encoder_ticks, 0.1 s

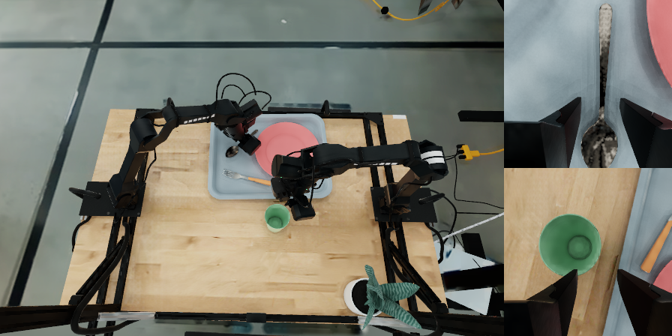R joints 1 97 83 -58 -8 -13, -25 -84 165, -13 30 -95, 97 26 -5, 35. L joints 32 126 95 -48 -3 -17, 245 70 32, 15 -13 -98, -67 -74 0, 34. Camera -312 15 1039, 40 1 -91, 2 -100 0
2054,3148,2993,1383,1960,1900,35,2413,3478,3127,1504,2013,1860,34

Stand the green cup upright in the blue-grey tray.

2043,3244,3078,1350,1919,1801,35,2438,3390,3071,1471,2012,1852,34
